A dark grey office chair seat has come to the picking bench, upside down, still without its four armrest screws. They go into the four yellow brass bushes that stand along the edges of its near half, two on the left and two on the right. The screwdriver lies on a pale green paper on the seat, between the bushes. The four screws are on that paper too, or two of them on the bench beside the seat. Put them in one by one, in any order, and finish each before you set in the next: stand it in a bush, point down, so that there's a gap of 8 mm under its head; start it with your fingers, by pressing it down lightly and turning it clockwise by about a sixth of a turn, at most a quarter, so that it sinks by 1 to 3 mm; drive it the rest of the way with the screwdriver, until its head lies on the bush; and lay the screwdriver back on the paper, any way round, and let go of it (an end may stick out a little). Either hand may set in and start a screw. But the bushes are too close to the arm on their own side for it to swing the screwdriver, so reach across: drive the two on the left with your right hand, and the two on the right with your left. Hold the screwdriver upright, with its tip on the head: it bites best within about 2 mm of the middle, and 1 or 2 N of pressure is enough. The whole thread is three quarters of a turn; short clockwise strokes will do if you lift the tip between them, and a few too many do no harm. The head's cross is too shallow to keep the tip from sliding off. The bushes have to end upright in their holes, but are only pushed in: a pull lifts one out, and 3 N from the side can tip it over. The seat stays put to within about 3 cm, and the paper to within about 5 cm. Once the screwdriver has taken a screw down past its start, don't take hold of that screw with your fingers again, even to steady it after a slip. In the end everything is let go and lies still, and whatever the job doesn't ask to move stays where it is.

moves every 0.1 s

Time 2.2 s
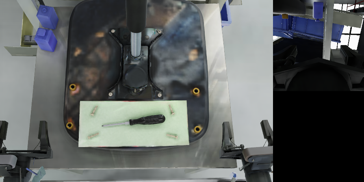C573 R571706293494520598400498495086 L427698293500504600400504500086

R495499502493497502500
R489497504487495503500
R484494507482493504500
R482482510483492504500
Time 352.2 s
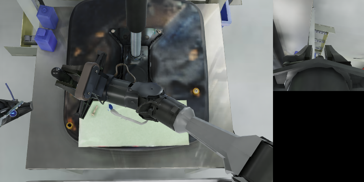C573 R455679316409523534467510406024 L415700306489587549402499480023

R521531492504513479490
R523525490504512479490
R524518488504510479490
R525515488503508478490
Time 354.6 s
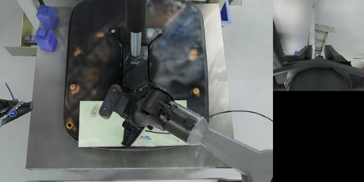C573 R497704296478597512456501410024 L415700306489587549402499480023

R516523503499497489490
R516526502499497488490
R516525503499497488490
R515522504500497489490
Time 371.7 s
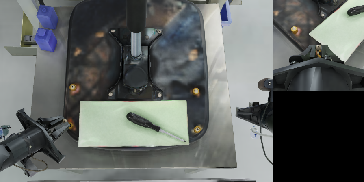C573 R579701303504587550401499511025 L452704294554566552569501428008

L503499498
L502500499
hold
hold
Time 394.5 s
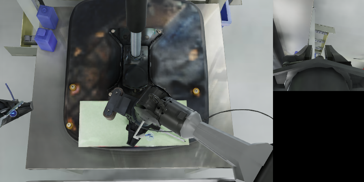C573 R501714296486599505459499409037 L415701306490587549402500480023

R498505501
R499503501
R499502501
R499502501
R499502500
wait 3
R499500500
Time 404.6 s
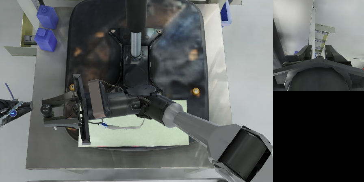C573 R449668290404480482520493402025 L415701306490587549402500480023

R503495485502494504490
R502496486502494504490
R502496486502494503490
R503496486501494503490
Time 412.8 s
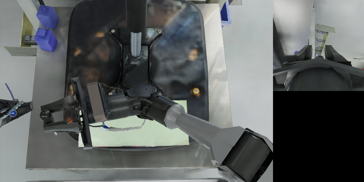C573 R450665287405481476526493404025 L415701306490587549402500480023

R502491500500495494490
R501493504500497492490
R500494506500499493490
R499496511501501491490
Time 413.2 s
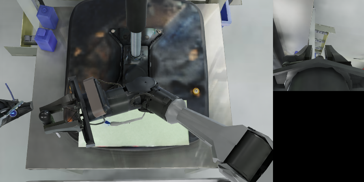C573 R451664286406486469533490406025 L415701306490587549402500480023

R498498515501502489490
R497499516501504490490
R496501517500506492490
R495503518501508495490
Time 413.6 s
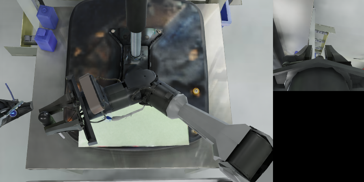C573 R451662285407492463538488408025 L415701306490587549402500480023

R495503520501510496490
R495503521501510497490
R495503521501510497490
R494503520501510497490
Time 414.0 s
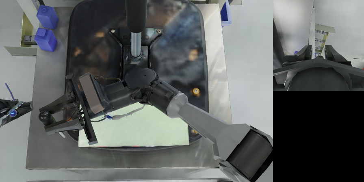C573 R452662285407492463538488408025 L415701306490587549402500480023

R494504519501510496490
R494505518501510496490
R494506518501510496490
R495506516501509496490
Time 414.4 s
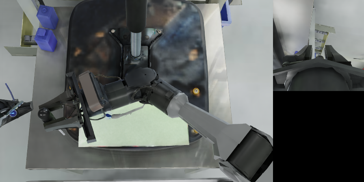C573 R451662287406493466534488407025 L415701306490587549402500480023

R496504512501507497490
R497503508500505498490
R499502505
R499501502
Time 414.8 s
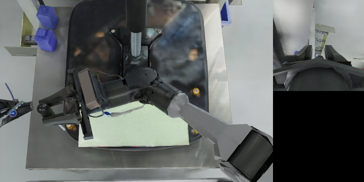C573 R450663290404496471529488405025 L415701306490587549402500480023

hold
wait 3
R500507500502500500490
R499513501505501500490
R499519502506502500490
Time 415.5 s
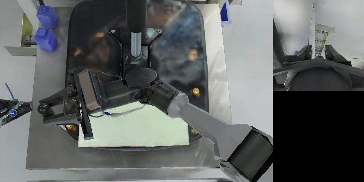C573 R450665290404496472529490405025 L415701306490587549402500480023

R499521503507502500490
R498518503505502499490
R498517502504501499490
R497517502503501499490
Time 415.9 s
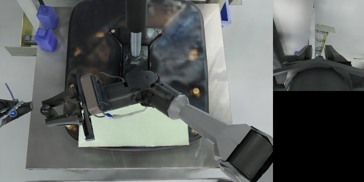C573 R451668290404498473527496404025 L415701306490587549402500480023

R497518502503501499490
R497518502
R497515501
R497514500
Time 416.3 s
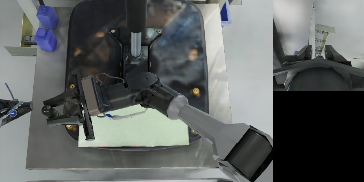C573 R450671291403498475525499403025 L415701306490587549402500480023

R497514500
R497514500
R497513499
R498511499
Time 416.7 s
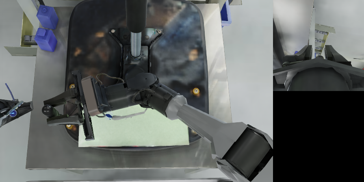C573 R450672292403499475525499403025 L415701306490587549402500480023

R498509498
R498508498
R498508498
R498508498
R499507497
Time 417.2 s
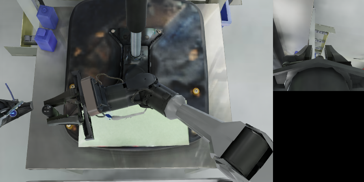C573 R450674292403499475525498403025 L415701306490587549402500480023

R499504497
R500501497
R500499497
R501498498
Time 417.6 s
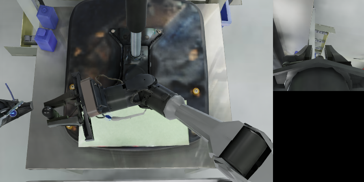C573 R449675291403500474526498403025 L415701306490587549402500480023

hold
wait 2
R500501501
R500502501
hold
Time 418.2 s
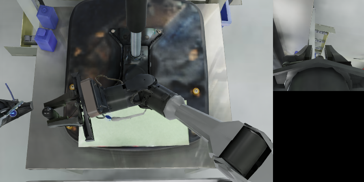C573 R450675291403499474526498404025 L415701306490587549402500480023

hold
R499501501
R499501501
hold
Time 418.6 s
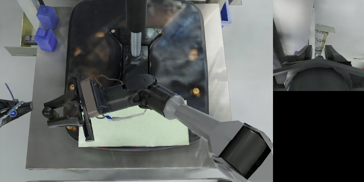C573 R449675291403499474526498404025 L415701306490587549402500480023

hold
R500501501
R499502501
R499502501
hold
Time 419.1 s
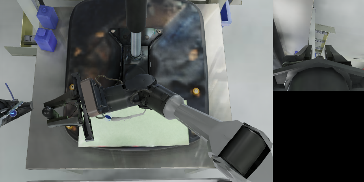C573 R449675291403499474526498403025 L415701306490587549402500480023

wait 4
R500507501501500498490
R500513502502501496490
R499519504502509494490
R499524507501517493490
R499525510501524493490
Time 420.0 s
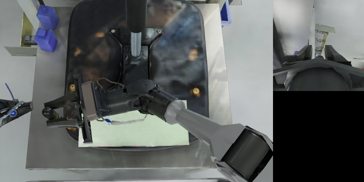C573 R449675291402499482518499402025 L415701306490587549402500480023

R500524511500526492490
R501525511499526492490
R502526510499526491490
R503527509499525491490
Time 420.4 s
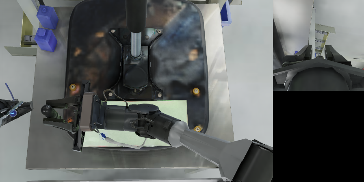C573 R448676293401499511490497401025 L415701306490587549402500480023

R503528506499524490490
R503509503501515496490
R503490499503506501490
R502491495504493500490
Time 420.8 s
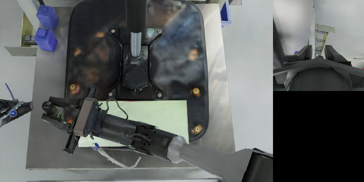C573 R449676295404500529472494404025 L415701306490587549402500480023

R501492491506483500490
R501492489506476500490
R500491487506472500490
R499492485505471501490
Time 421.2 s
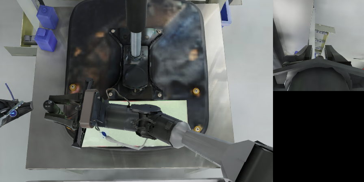C573 R449676295400501509491496401025 L415701306490587549402500480023

R499491484504471501490
R501493484504471501490
R502495486503472501490
R503498489502480500490
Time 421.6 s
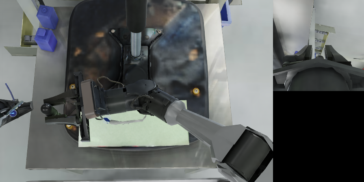C573 R449675293402499481519499402025 L415701306490587549402500480023

R503500492501489500490
R502508496501496498490
R501514500501499497490
R500519504501508495490
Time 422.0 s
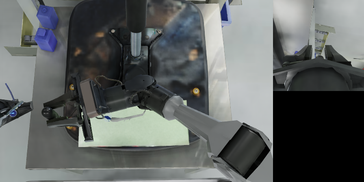C573 R449676291403499475525499403025 L415701306490587549402500480023

R500524507501516493490
R500524509500523493490
R500524511500526492490
R501524510499526492490
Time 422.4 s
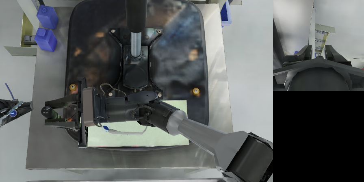C573 R448676292400499496504499400025 L415701306490587549402500480023

R502525509498526491490
R503526508498525491490
R504527506498524491490
R504508501501515496490
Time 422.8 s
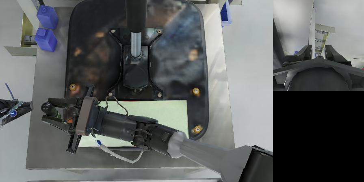C573 R448676295403500524476496403025 L415701306490587549402500480023

R503490497503506501490
R502487494502492501490
R501485490502482500490
R501481488500475500490
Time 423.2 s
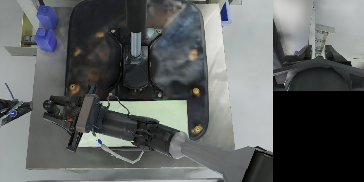C573 R449676296403501524475493403025 L415701306490587549402500480023

R501477486501472501490
R500474484500471502490
R500477483499471502490
R501480484498471501490
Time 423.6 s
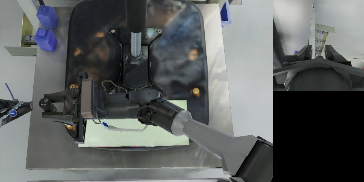C573 R449669294400499494506489401025 L415701306490587549402500480023

R502483487497472500490
R502488491498481499490
R503493494499490499490
R502496498500497499490
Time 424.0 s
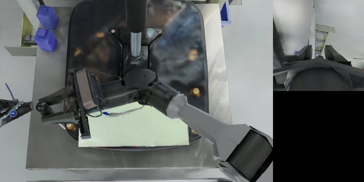C573 R449666291403499474526487404025 L415701306490587549402500480023

R501496501
R501496503
R501496503
R501497503
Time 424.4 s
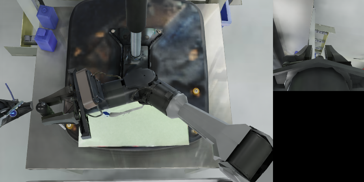C573 R449666291404499473526487404025 L415701306490587549402500480023

R501497503
R500498502
hold
hold
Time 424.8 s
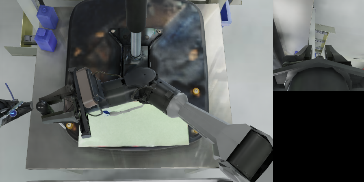C573 R449665291404499474526487404025 L415701306490587549402500480023

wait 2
R500505501502501500490
R500511501505501500490
R500516501507501501490
R499520501507500501490
R499522501506500500490
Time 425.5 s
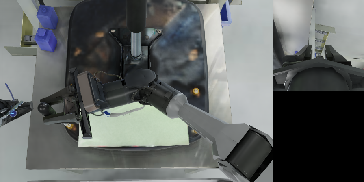C573 R449669292403500474526495404025 L415701306490587549402500480023

R499523501506500500490
R500520499503500500490
R500516499
R500519500500500499490
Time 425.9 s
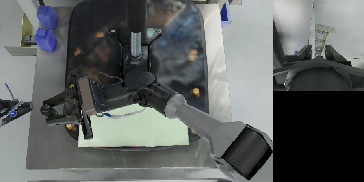C573 R449674292403502475525499403025 L415701306490587549402500480023

R499524500500500497490
R499526502500507495490
R499527504499515494490
R499520504499521496490
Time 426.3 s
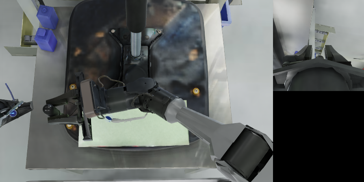C573 R449678294401504485515498401025 L415701306490587549402500480023

R500518503500523496490
R501519503500523496490
R501519502499523495490
R502520500499522494490
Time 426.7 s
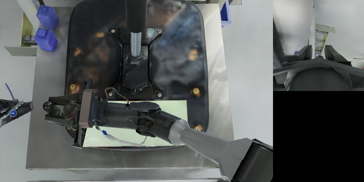C573 R449678296401504513487497401025 L415701306490587549402500480023

R502521499499521494490
R501503495501512499490
R500484492504504505490
R499485488505490504490
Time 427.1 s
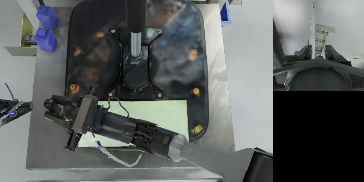C573 R449678297405506530470495405025 L415701306490587549402500480023

R498486485506480503490
R498486483506474503490
R497486481507471504490
R496490479506469504490
